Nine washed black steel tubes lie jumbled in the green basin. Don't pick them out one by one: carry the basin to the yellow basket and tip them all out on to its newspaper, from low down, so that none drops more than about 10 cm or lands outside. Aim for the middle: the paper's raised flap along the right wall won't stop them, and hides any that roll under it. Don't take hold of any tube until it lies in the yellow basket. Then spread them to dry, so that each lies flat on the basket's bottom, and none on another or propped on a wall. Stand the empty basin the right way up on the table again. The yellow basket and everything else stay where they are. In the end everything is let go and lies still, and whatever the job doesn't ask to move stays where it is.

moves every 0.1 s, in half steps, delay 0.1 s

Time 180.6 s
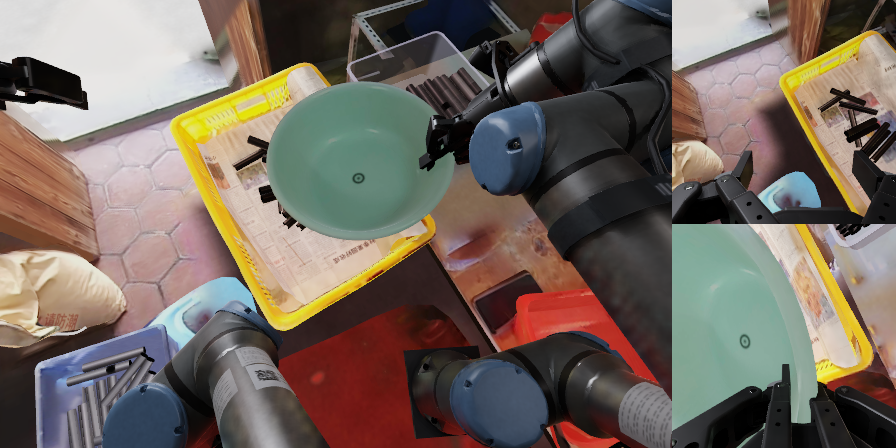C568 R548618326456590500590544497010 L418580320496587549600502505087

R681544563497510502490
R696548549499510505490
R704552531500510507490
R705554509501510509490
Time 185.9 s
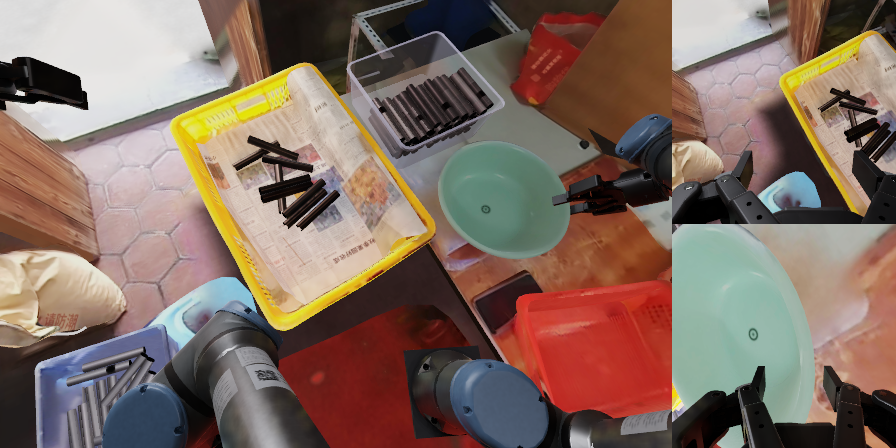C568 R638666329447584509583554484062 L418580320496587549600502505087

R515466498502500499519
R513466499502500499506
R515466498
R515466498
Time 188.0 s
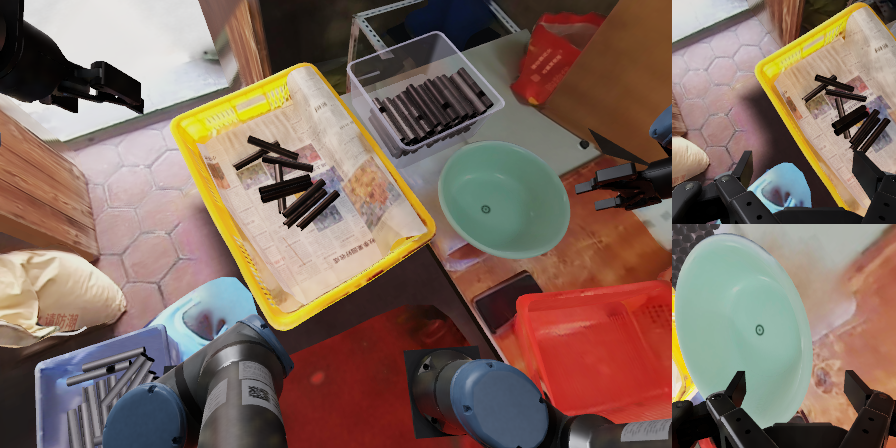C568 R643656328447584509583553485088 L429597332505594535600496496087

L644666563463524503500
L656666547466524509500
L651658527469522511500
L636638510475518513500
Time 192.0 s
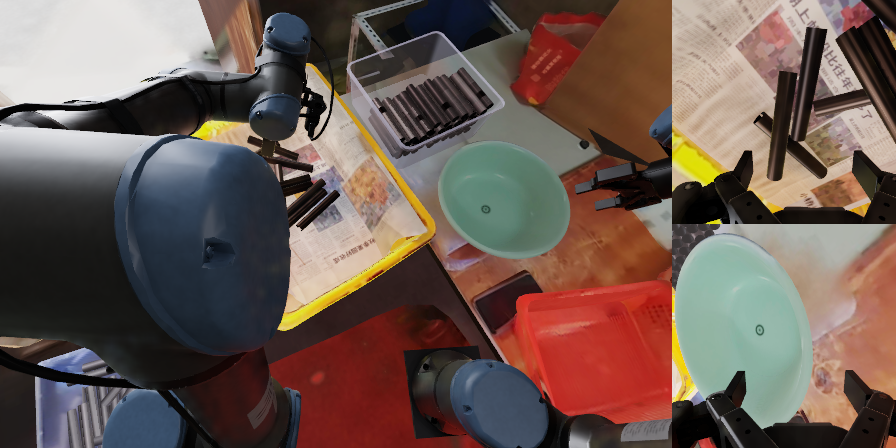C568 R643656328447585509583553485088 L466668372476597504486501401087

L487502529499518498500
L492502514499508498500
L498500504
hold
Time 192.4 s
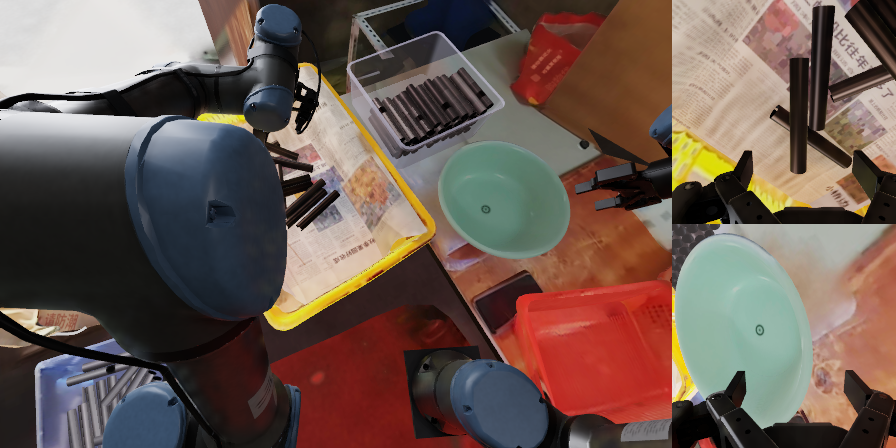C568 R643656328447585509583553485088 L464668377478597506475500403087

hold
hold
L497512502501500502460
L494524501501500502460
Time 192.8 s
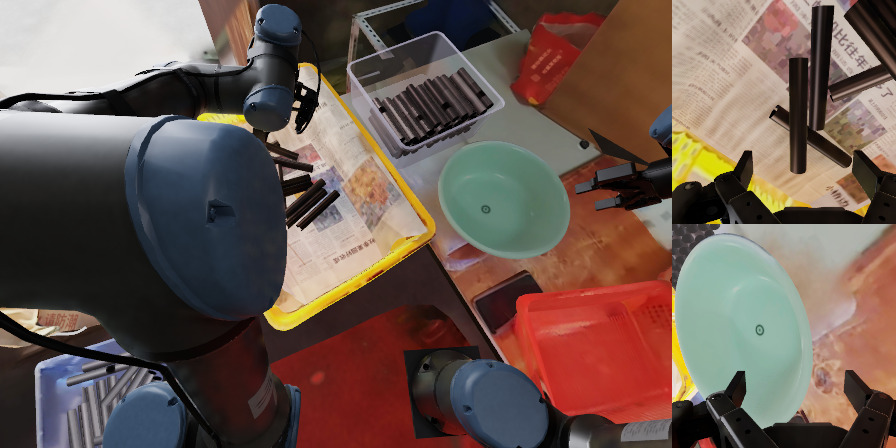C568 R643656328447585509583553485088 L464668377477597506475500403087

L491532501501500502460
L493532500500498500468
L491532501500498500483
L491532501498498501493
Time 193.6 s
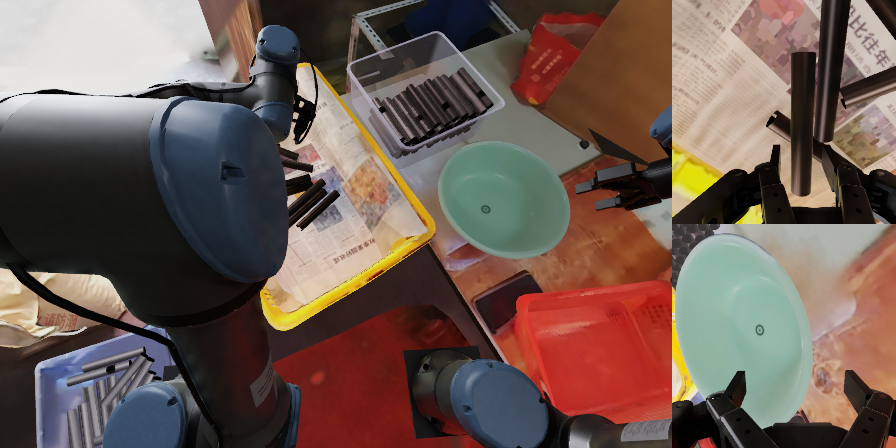C568 R643656328447585509583553485088 L462678378476597506476500403040

L495518499
L497514499
L497508499500500500460
L497504499500500500460
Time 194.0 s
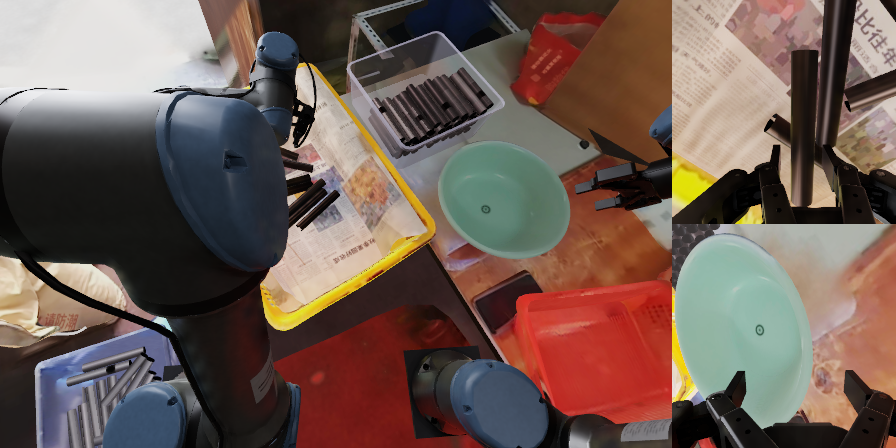C568 R643656328447585509583553485088 L461681378476597506476500403039

L497502499500500500461
L500502500500500500476
L500502500500500500478
L500502500500500500478
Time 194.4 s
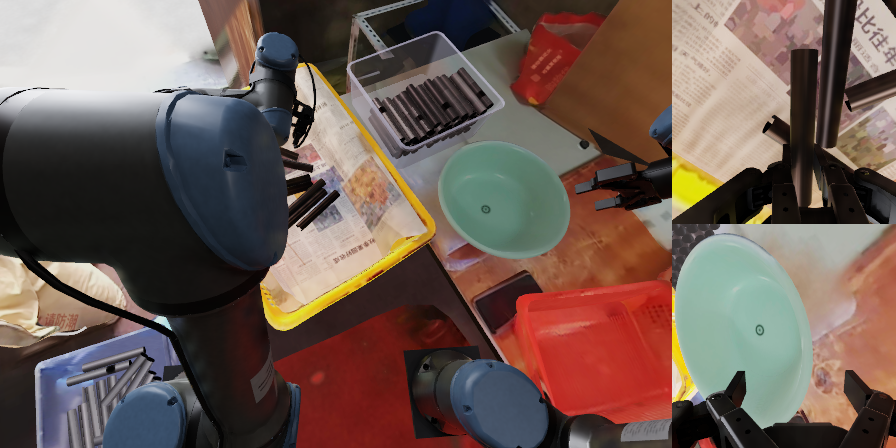C568 R643656328447585509583553485088 L461681378476597506476500403022

L500502500500500500478
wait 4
L499490498
L499480498
L500468500498500492490
L501462502497500483490
L502460503496500477490
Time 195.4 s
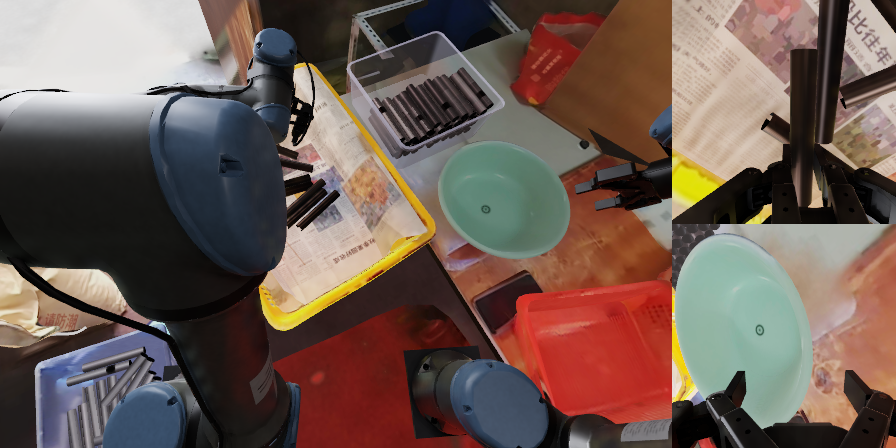C568 R643656328447585509583553485088 L461679378479598504476499403022

L501468502497500483490
L502468503497500483490
L501466502496500481490
L502460503496500477490
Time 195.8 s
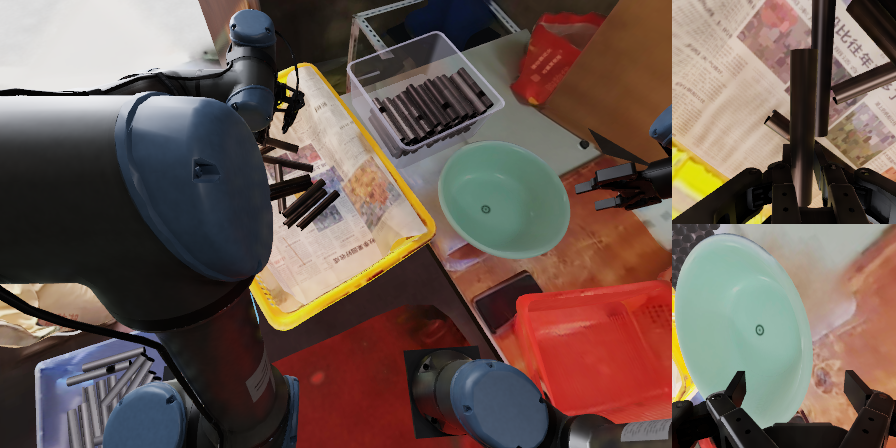C568 R643656328447585509583553485088 L461674378491600501475499403022

L501468502497500483490
L501480502499500491490
L499490503
L499492503
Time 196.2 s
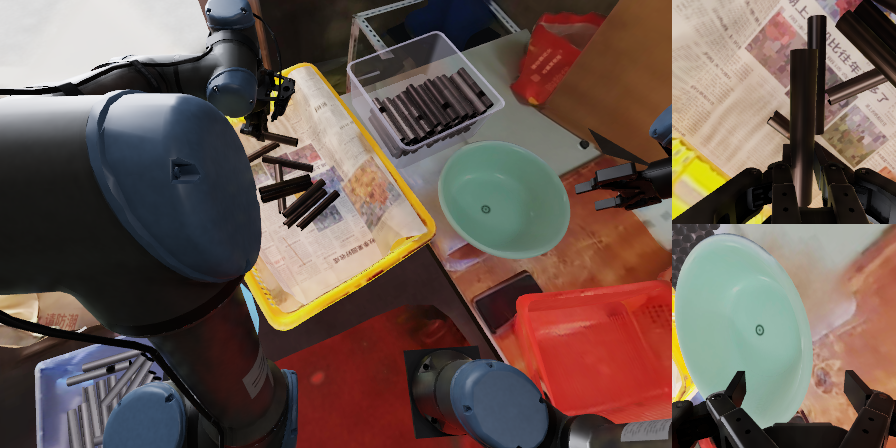C568 R643656328447585509583553485088 L461670378500600499475499403022

L499494503
L501494502
L499494503
L499494503
L499494503
L501494502
L501494502
L500496500
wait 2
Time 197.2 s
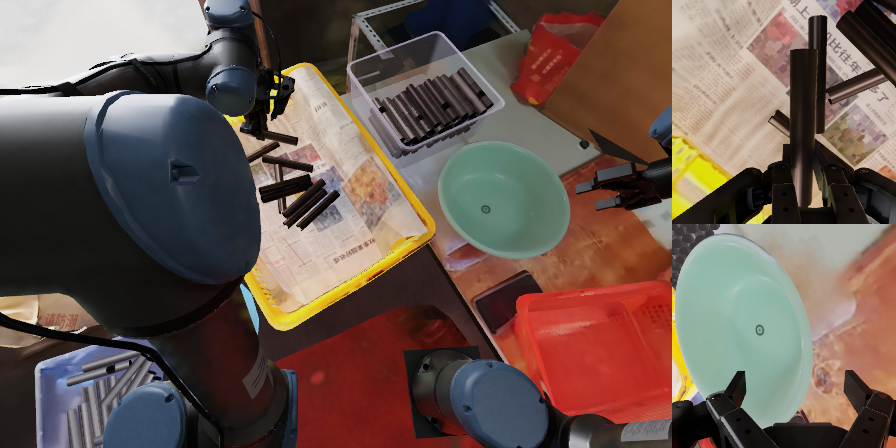C568 R643656328447585509583553485088 L461669378500600499475499403022

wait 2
L503500521
L510502564
L518506601
L518510589
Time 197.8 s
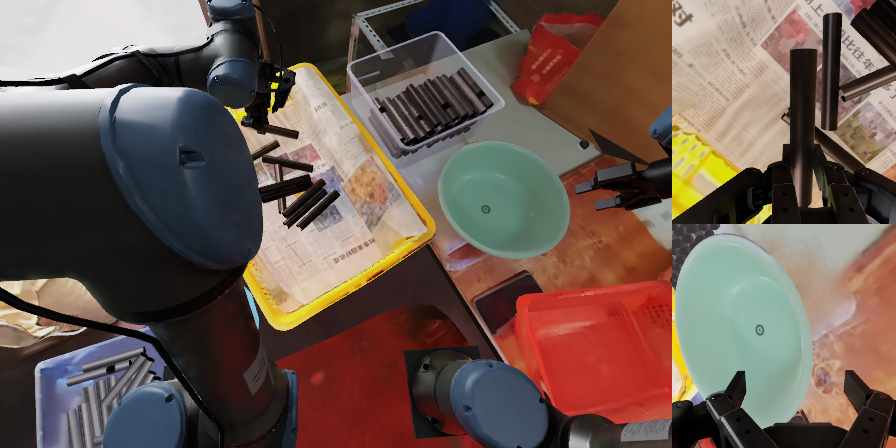C568 R643656328447585509583553485088 L462668382500600500475500403022

L511508547
L504506511
L503504498
L502504499
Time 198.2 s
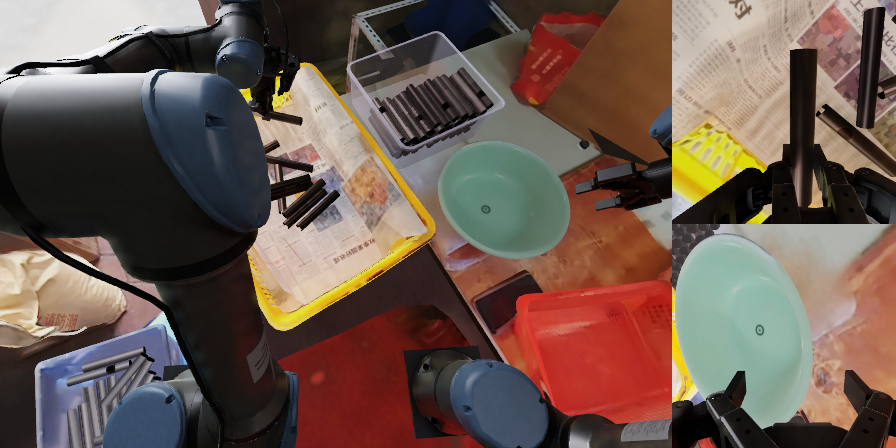C568 R643656328447585509583553485088 L464669393500600500475500403022

L503504498
L502504499
L502504499
L502504499
L502504499
L502504499
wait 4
L500512500
L500524500
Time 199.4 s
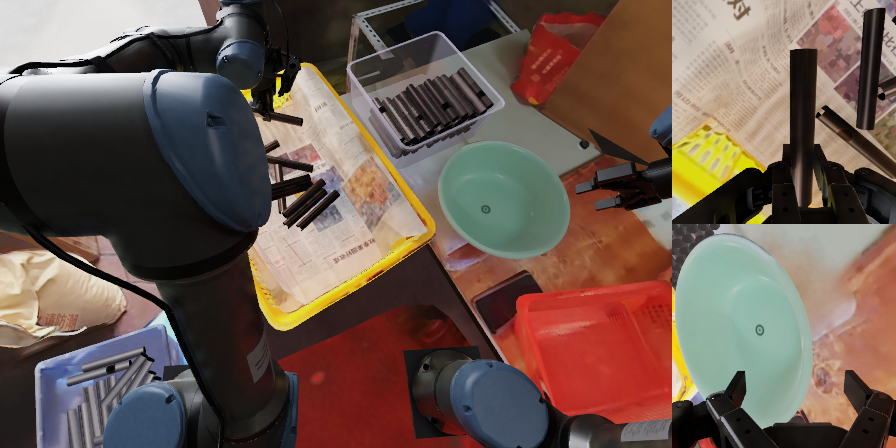C568 R643656328447585509583553485088 L464670393500600500475500403022

L500532500
L500532500
L500532500
L500532500
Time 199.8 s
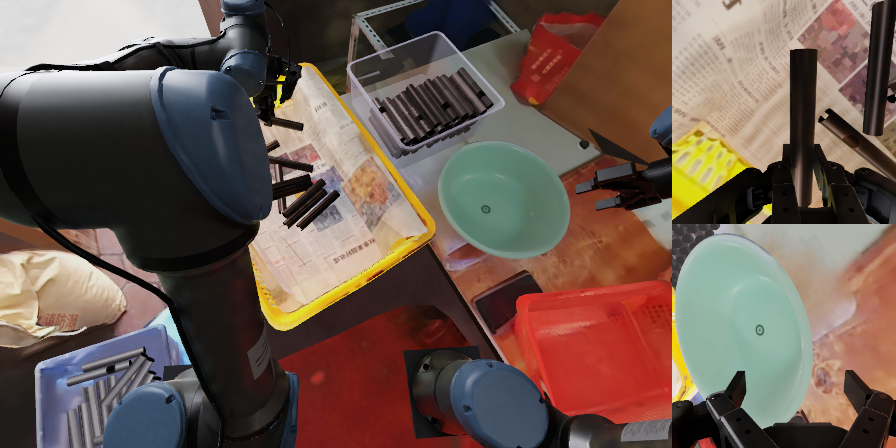C568 R643656328447585509583553485088 L464675393500600499475500403022

L500532500
L500528500
L500528500
L500528500
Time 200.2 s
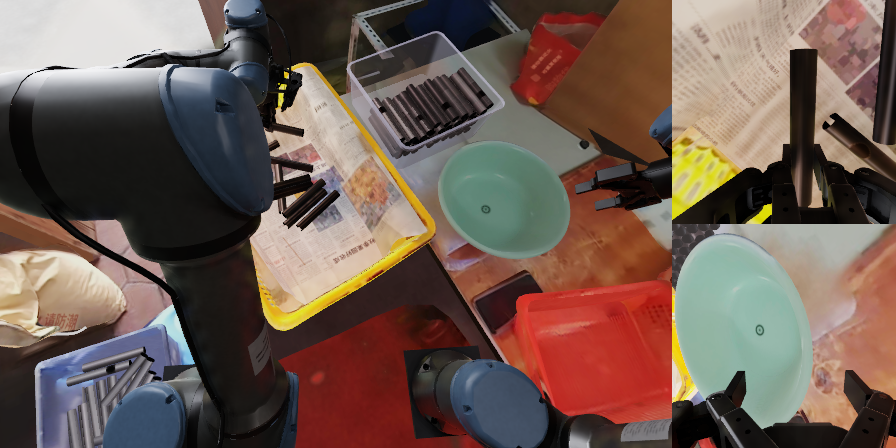C568 R643656328447585509583553485088 L464681393500600499475500403022

L500532500
L500520500
L500514500
L500508500
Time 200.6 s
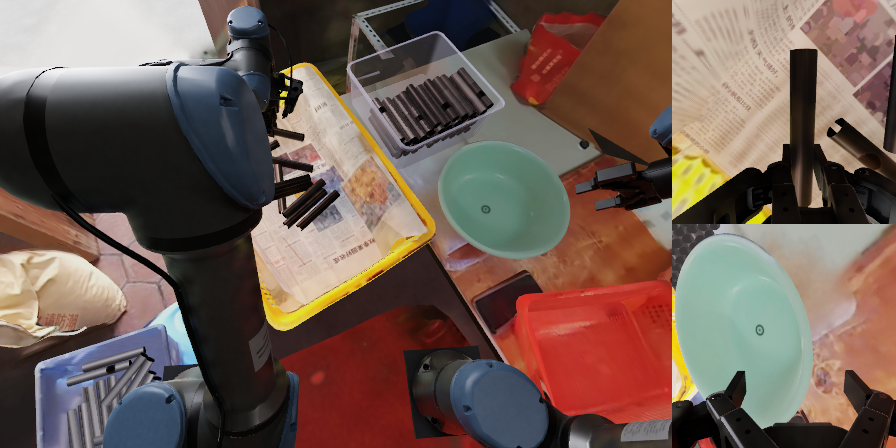C568 R643656328447585509583553485088 L464685393500600499475500403022

L500510500
L500508500
L501504502500500500516
L500502500500500500516
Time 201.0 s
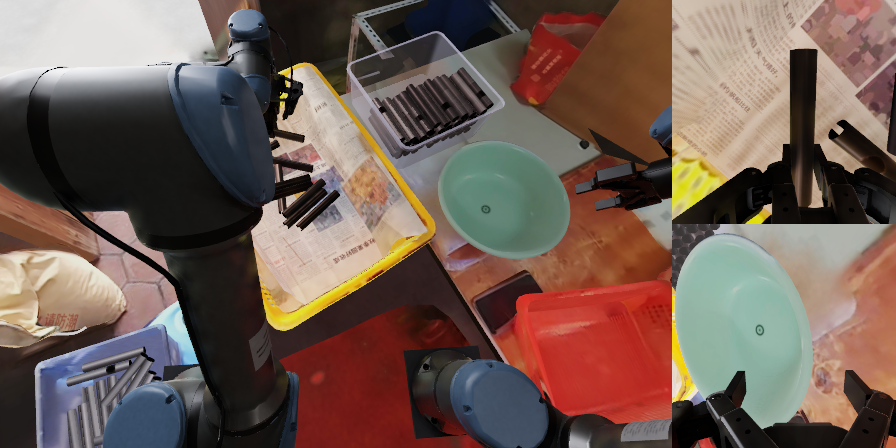C568 R643656328447585509583553485088 L464687393500600500475500403022

L500502500500500500516
L500502500500500500511
hold
hold
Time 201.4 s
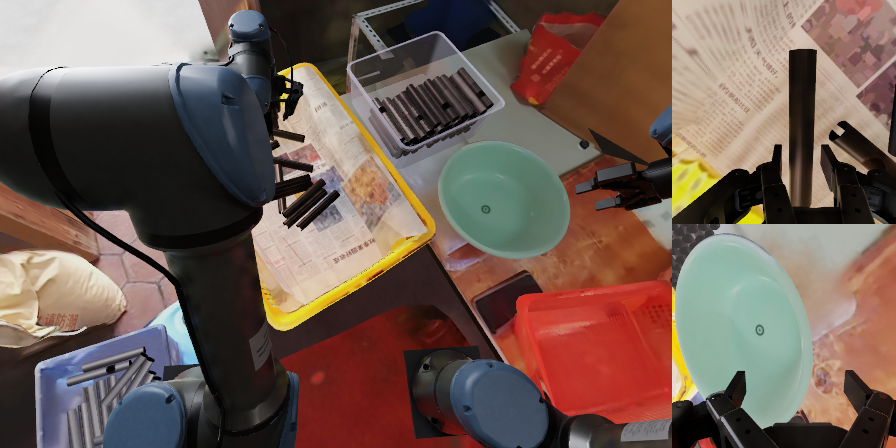C568 R643656328447585509583553485088 L464687393500600500475500403038

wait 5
L500486500
L500474500
L500466500
L498464501
L500464500
L500462500
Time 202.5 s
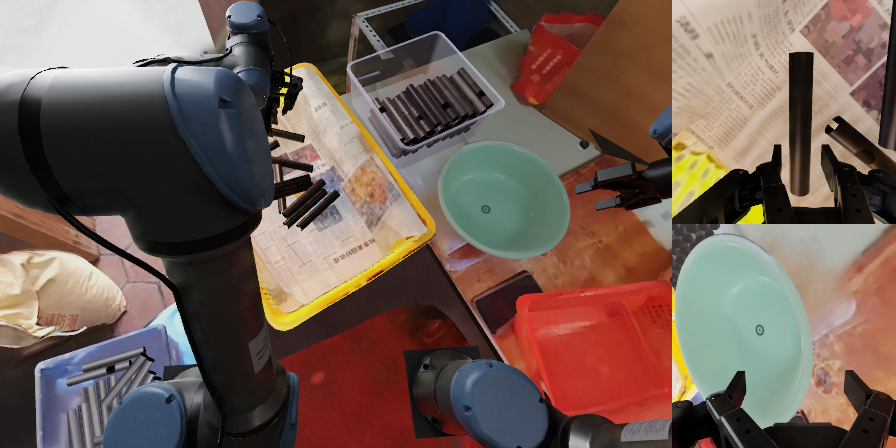C568 R643656328447585509583553485088 L464683393500600499475499403038

L500462500
L500470500
L500470500
L498468501
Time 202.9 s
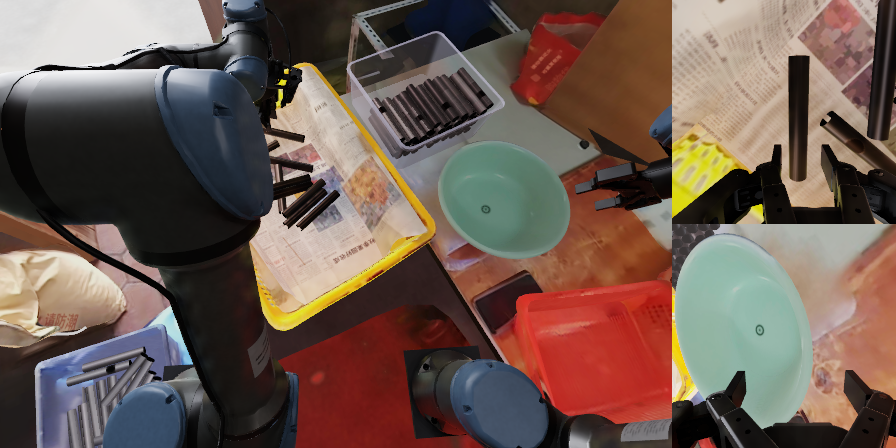C568 R643656328447585509583553485088 L464677393500600499475499403038

L498462501
L500462500
L500468500
L500480500
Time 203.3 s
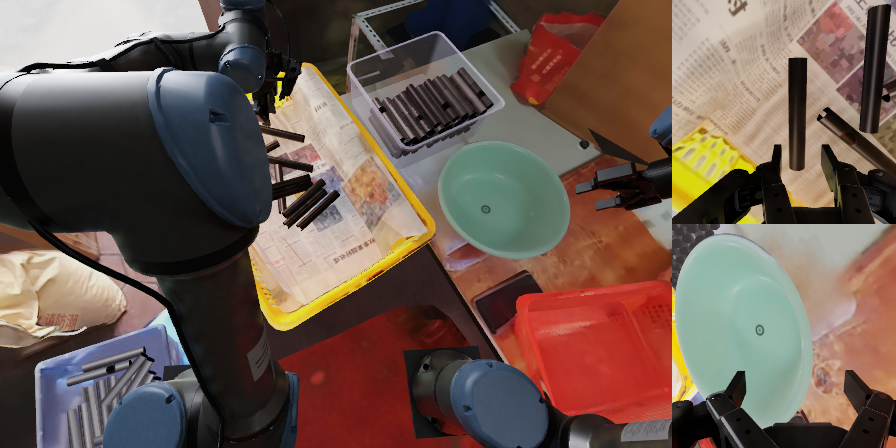C568 R643656328447585509583553485088 L464671393500600499475499403038

L500492500
L500496500
L500496500
L500496500
hold
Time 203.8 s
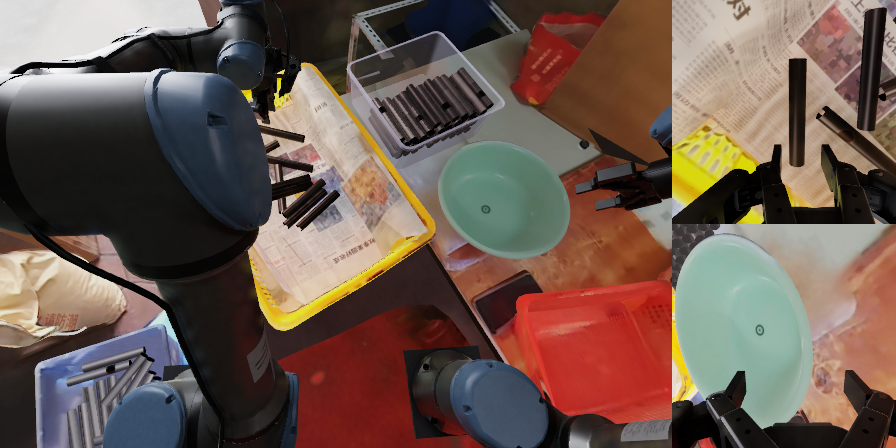C568 R643656328447585509583553485088 L464670393500600500475500403038

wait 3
L501500495500498500500
L508500482499492503500
L516500460500484507500
L524498442497474511500
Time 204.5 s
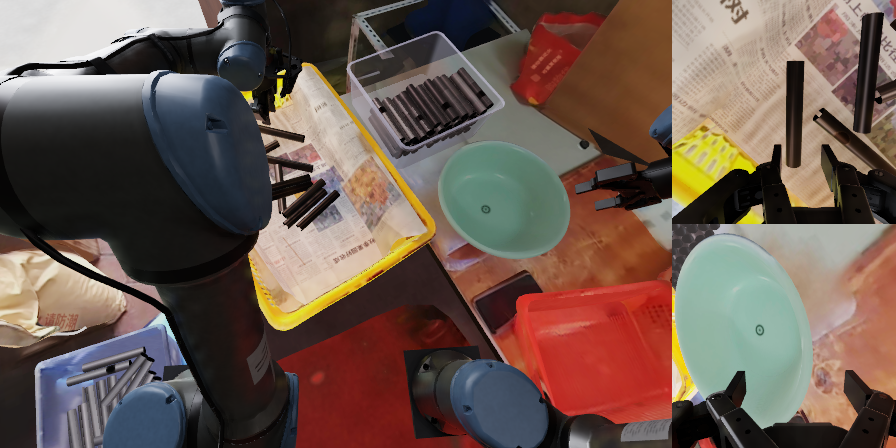C568 R643656328447585509583553485088 L465670391499600499478499402038

L528498425498468513500
L530498413499462514500
L530500401501458518500
L527500396502456520500
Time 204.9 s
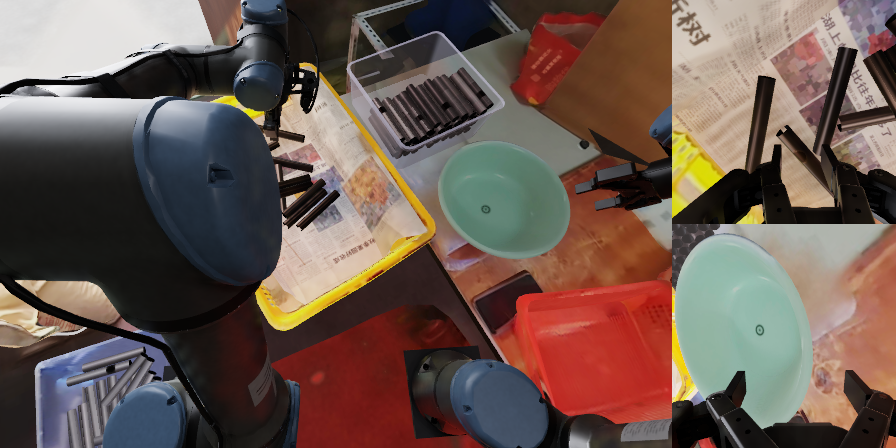C568 R643656328447585509583553485088 L470669377491600497499497400038

L523500393505456520500
L520500396507458519500
L514500401508462518500
L510500411509466516500
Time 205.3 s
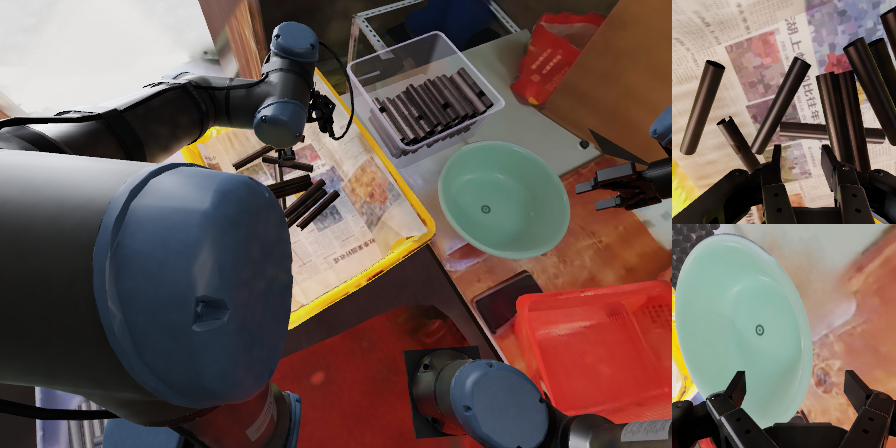C568 R643656328447585509583553485088 L474669358479598496527502404038

L505500425510472513500
L504500444508478509500
L501502467504486507500
L501502486502494503500
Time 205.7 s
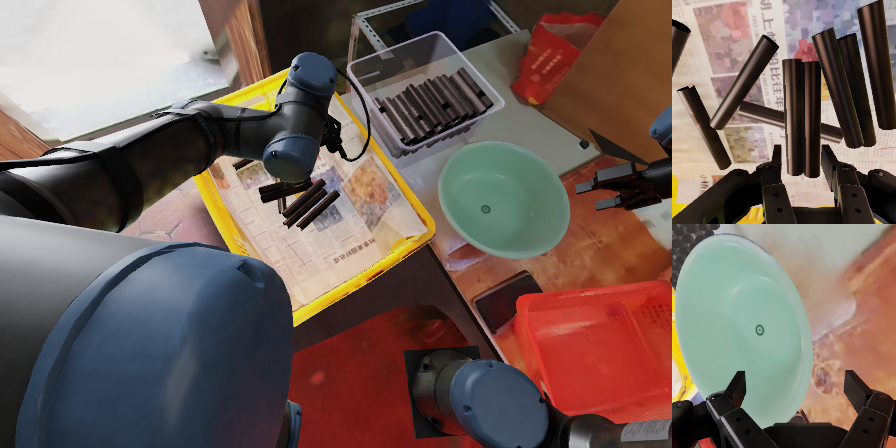C568 R643656328447585509583553485088 L475669345473596497542510410038

L499502494
hold
hold
hold
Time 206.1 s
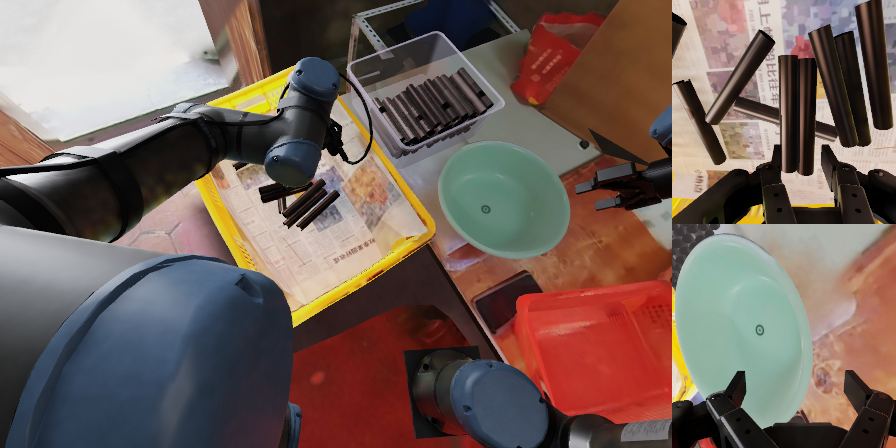C568 R643656328447585509583553485088 L475669344472596498544511411038

hold
L496512500500500500523
L494524501500500500523
L491530501499498498522
L490532499499498498511
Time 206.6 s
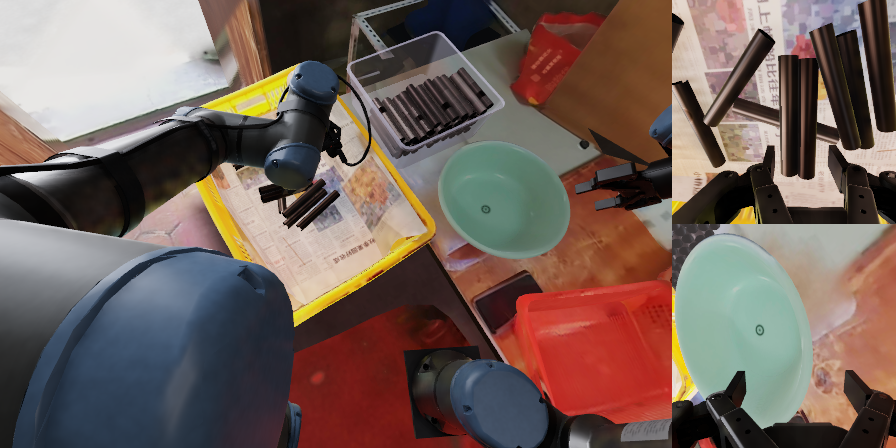C568 R643656328447585509583553485088 L475671344472596498544511411056

L488532500
L490532499
L491528501
L493526500
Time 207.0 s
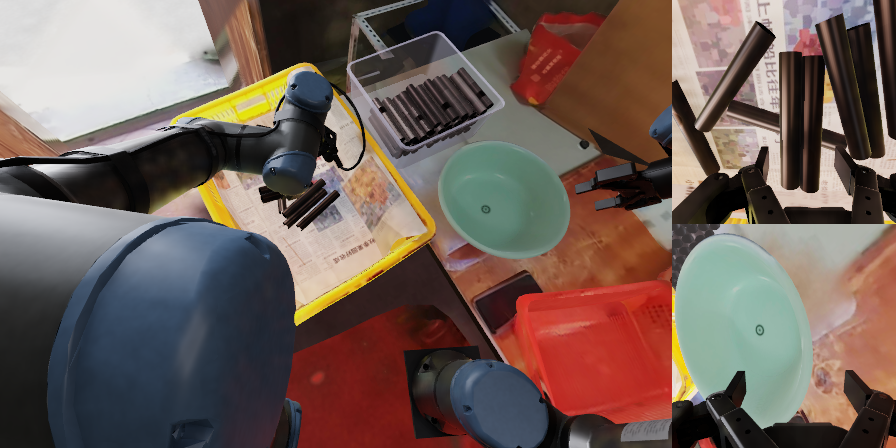C568 R643656328447585509583553485088 L473676344472596498544511411061

L495518499
L495516499
L495518499
L495518499
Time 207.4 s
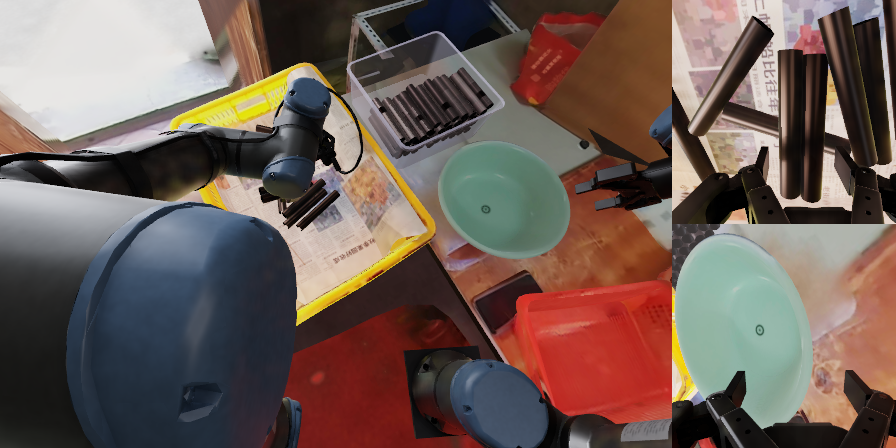C568 R643656328447585509583553485088 L472679344472596498544511411061

L495516499
L497510499498500501460
L497508499498500501460
L499502498500500500460
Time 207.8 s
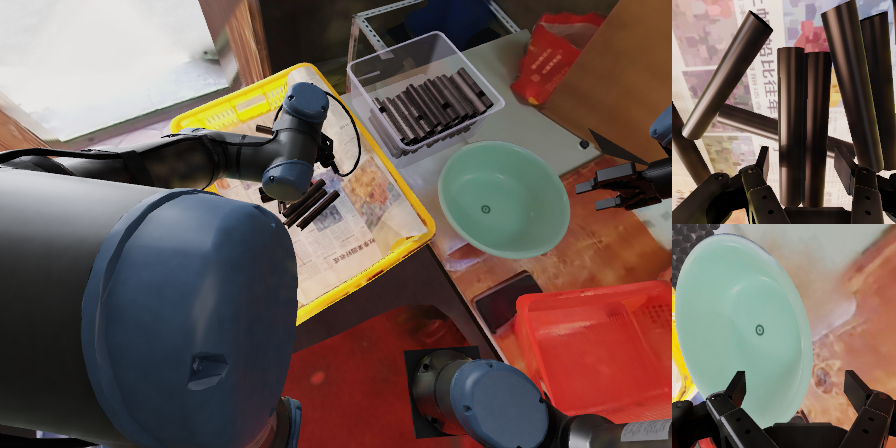C568 R643656328447585509583553485088 L472681344472596497544510411053

L500502500500500500460
L500502500499500498460
L500502500499500498460
L500502500499500498460
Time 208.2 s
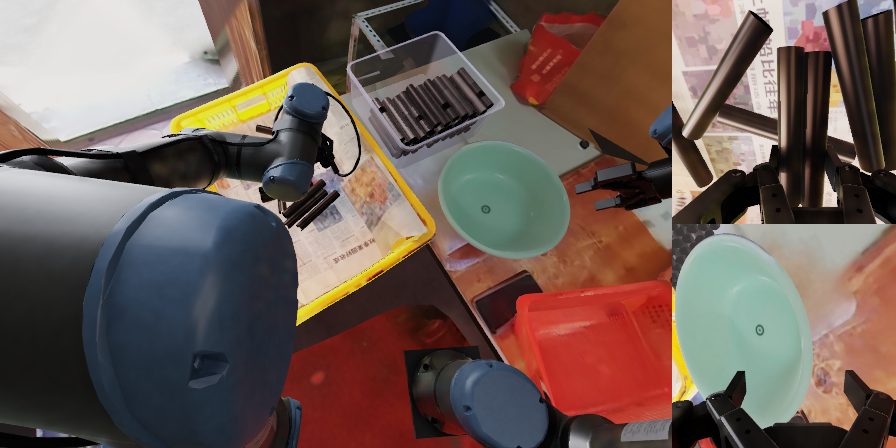C568 R643656328447585509583553485088 L472681344472596497544510411042

hold
hold
hold
hold
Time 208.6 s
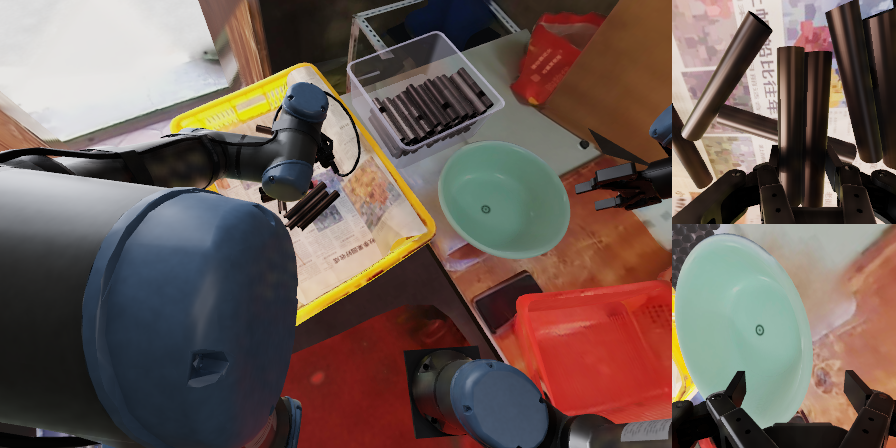C568 R643656328447585509583553485088 L472681344473596497544510411042

L499492498
L499482498
L500474500507500489490
L502472503515500475490
L504474502521500464490
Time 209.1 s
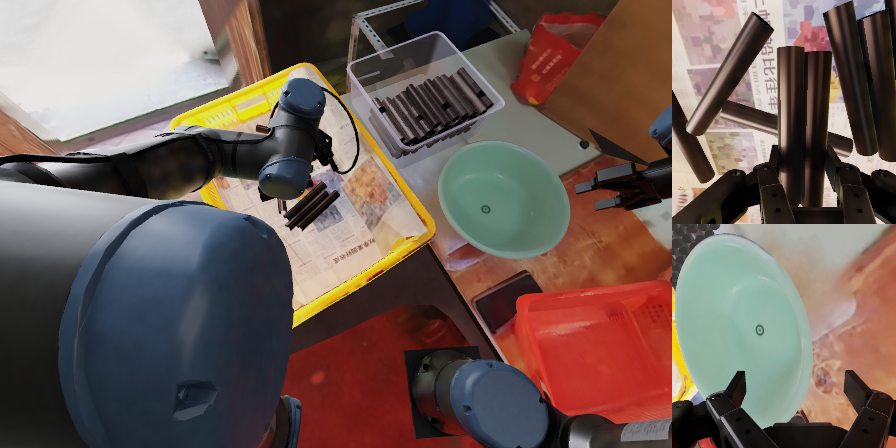C568 R643656328447585509583553485088 L472678344477597499545510411042

L504474502520500463490
L503484501512500477490
L501492502506500490490
hold
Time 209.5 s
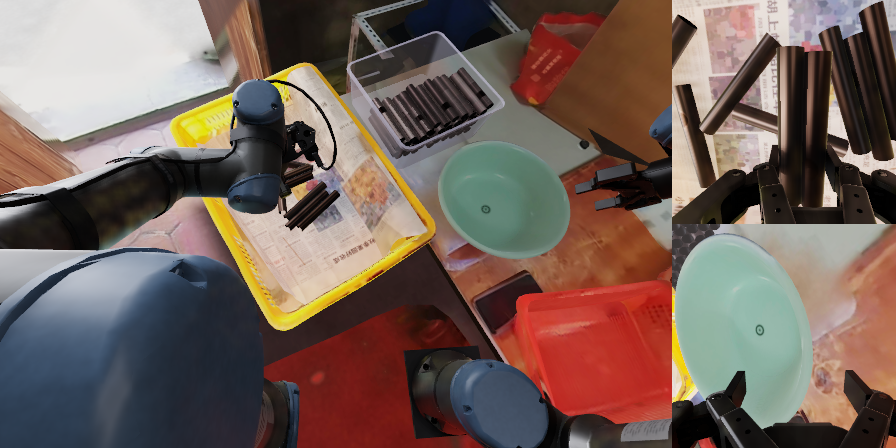C568 R643656328447585509583553485088 L472675344495599509547510412042

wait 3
L528500458496500498490
L587502360490500494490
L626506272483500491490
L605508285484500493490
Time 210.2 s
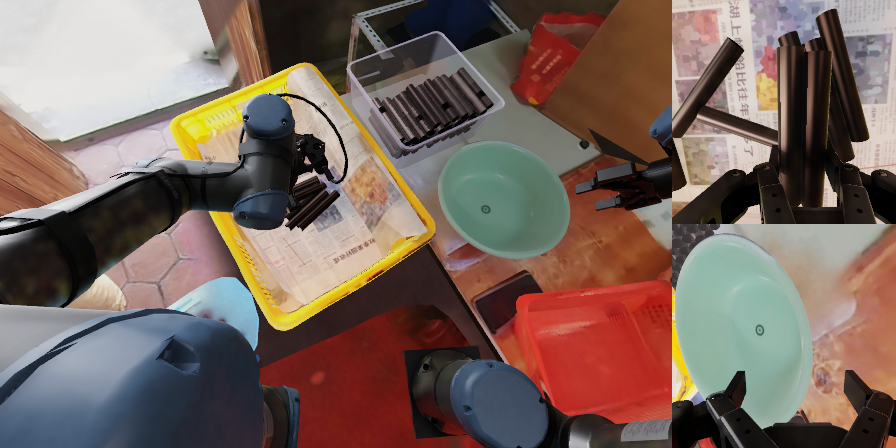C568 R643656328447585509583553485088 L481675329498600505547506412042

L550506384491500496490
L512502470
hold
hold
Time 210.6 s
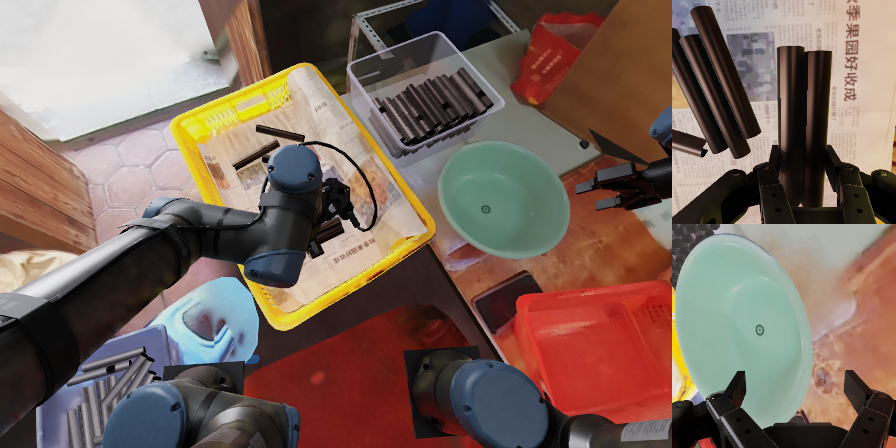C568 R643656328447585509583553485088 L491676309500600500547500412042

hold
L500512500
L500524500
L500532500
L500532500
L500534500
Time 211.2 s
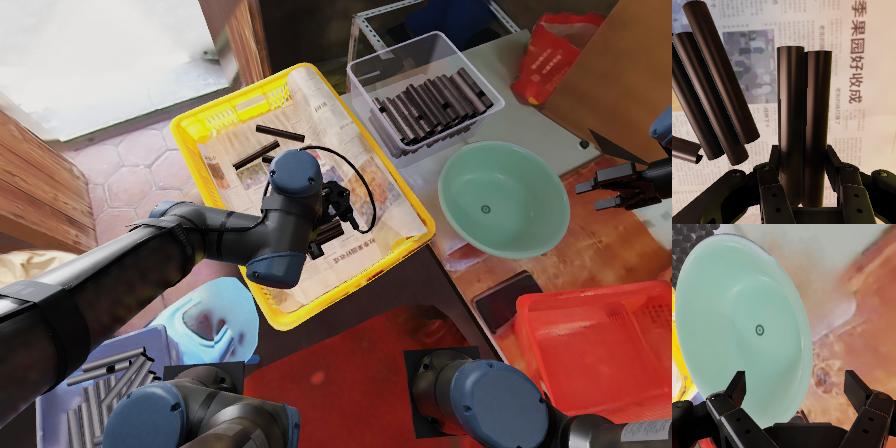C568 R643656328447585509583553485088 L491680309500600500547500412042

L499526498
L499520498
L499518498
L500520500
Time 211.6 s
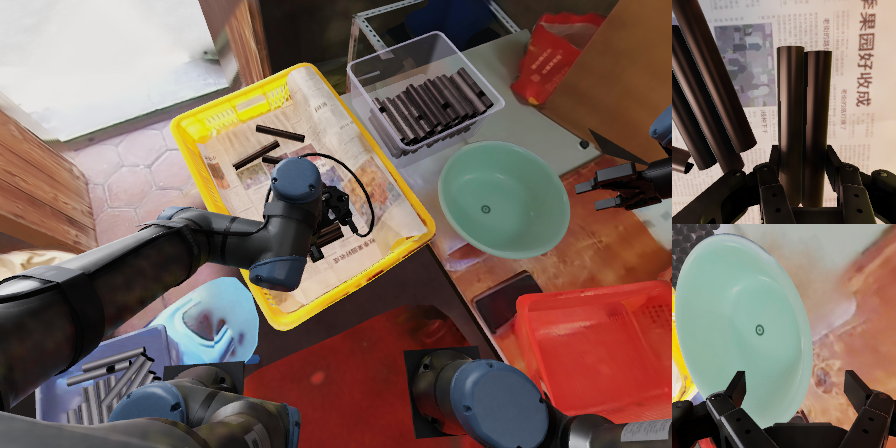C568 R643656328447585509583553485088 L491684309500600500547500412042

L500516500
L500510500
L499508498
L499506498500500500517
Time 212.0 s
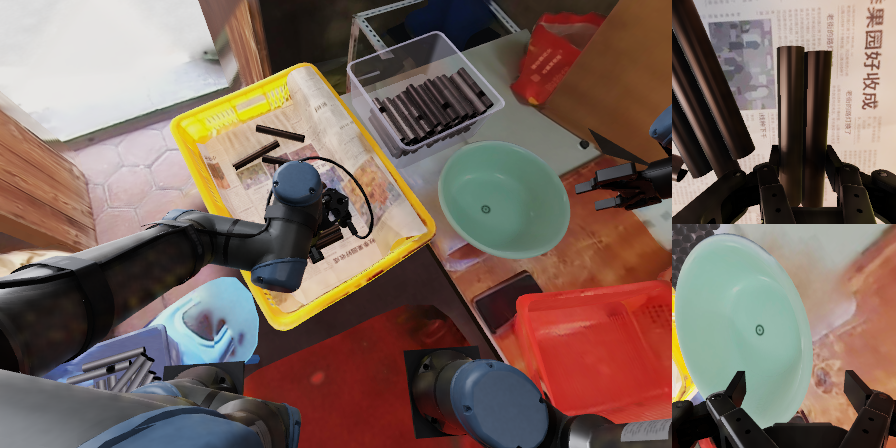C568 R643656328447585509583553485088 L491687309500600500547500412042

L499504498500500500517
L499502498500500500517
L499502498500500500514
hold
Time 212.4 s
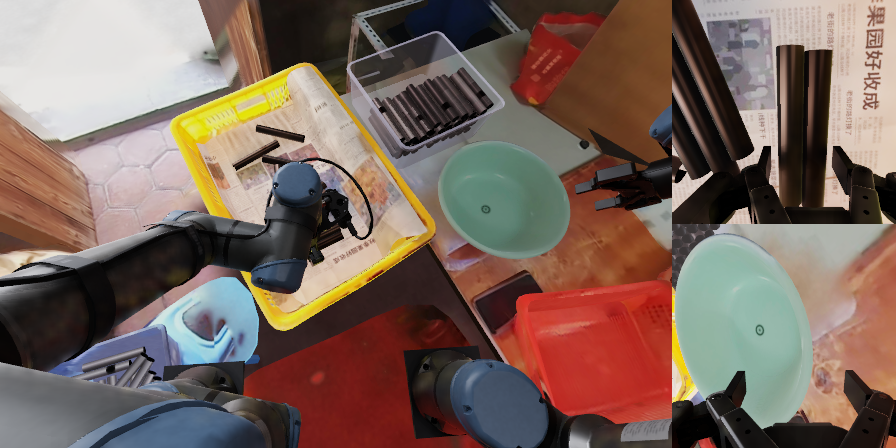C568 R643656328447585509583553485088 L491687309500600500547500412058

hold
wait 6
L500488500
L500476500
L501468502
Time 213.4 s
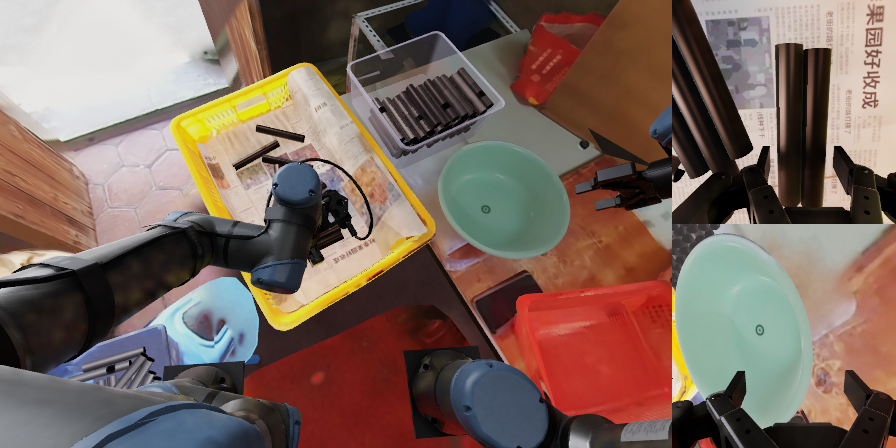C568 R643656328447585509583553485088 L491687308500600500547500412059

L501466502
L501466502
L501464502
L501466502
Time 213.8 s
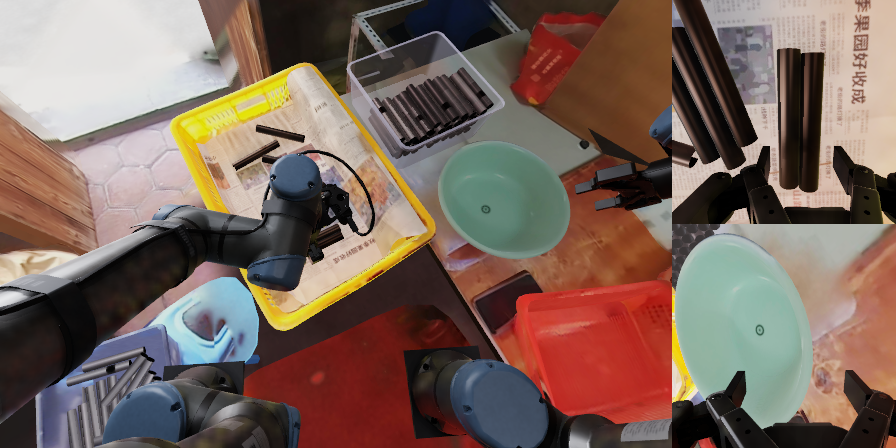C568 R643656328447585509583553485088 L491681309500600500547500412059

L501466502
L501478502
L501488502
hold
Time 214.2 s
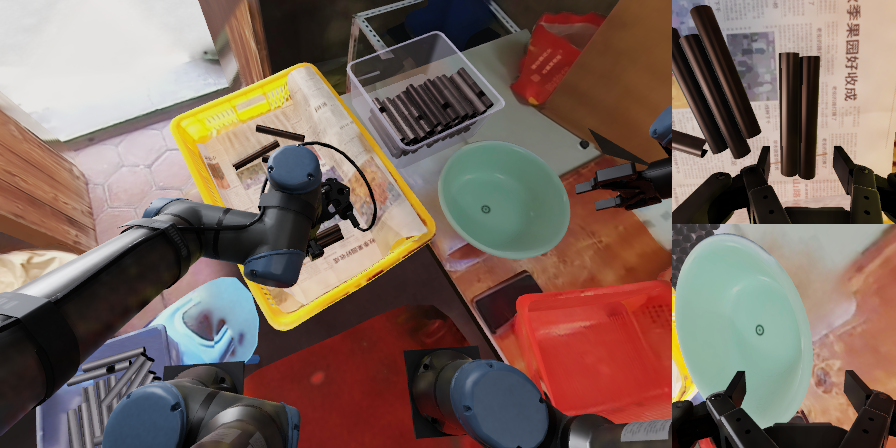C568 R643656328447585509583553485088 L491676309500600500547500412059

hold
L494484522
L475448575
L442400641
L409360677
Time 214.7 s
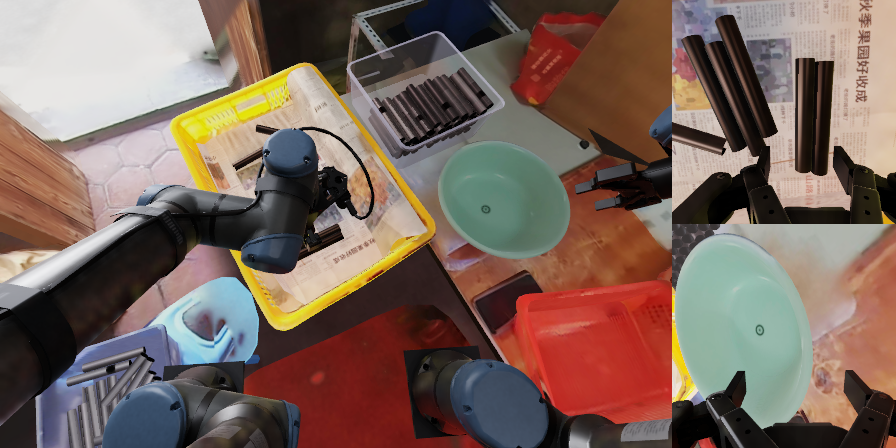C568 R643656328447585509583553485088 L488670317500600500547500412059

L387342671
L389352635
L417396584
L460452535
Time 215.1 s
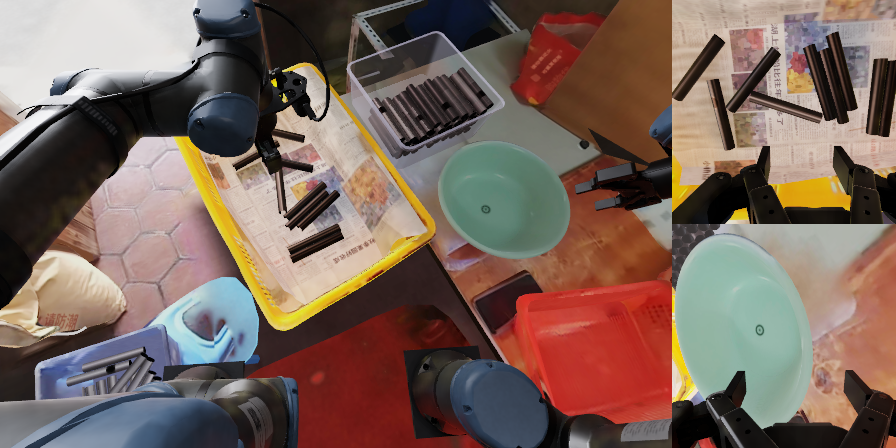C568 R643656328447585509583553485088 L469644345500600500547500412059

L491490508
hold
hold
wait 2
L500500500500500500529
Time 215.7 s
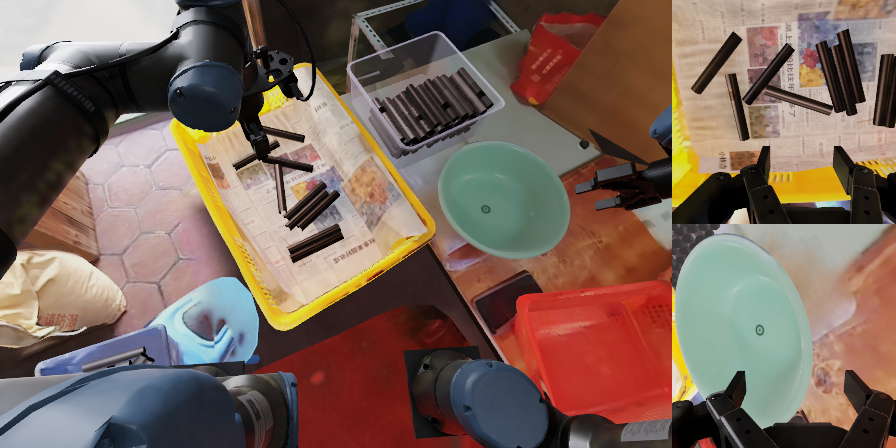C568 R643656328447585509583553485088 L466640348500600500547500412059

L500500500500500500529
L500500500500500500528
L500500500500500500516
L500500500500500500505
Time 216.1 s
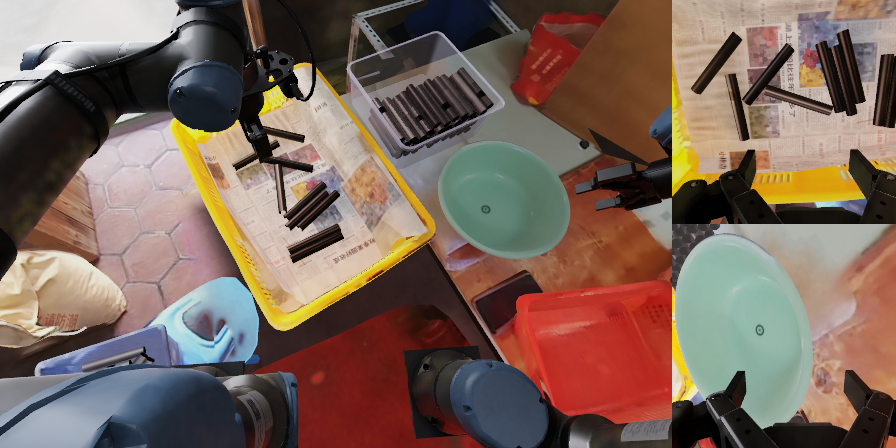C568 R643656328447585509583553485088 L466640348500600500547500412085

hold
hold
hold
hold
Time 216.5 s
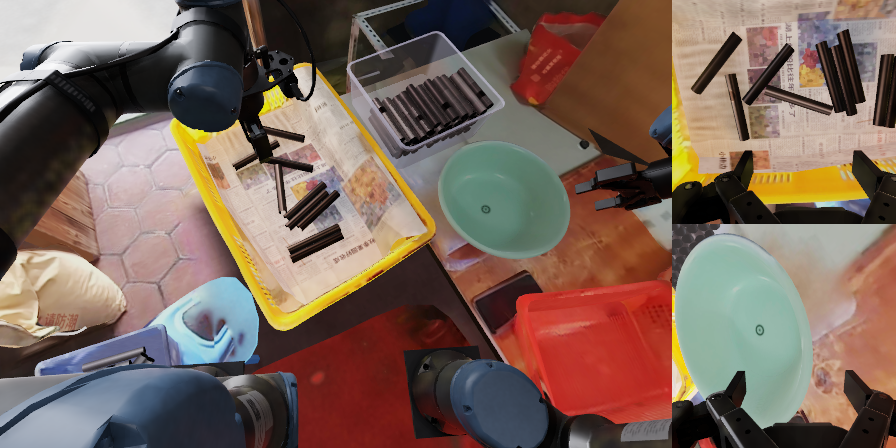C568 R643656328447585509583553485088 L466640348500600500547500412087

hold
hold
hold
hold
